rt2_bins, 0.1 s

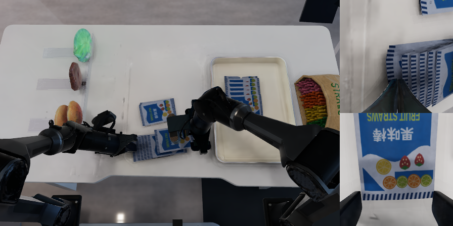R 222 -58 50, -3 11 -99, 99 14 -1, 72. L 190 127 19, 9 -57 -81, 11 -81 58, 0. Camera -25 -1 857, 36 2 -93, 1 -100 -1

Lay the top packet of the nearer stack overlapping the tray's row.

0 132 119 130 128 126 126 86 128 128 128 128 128 128 255
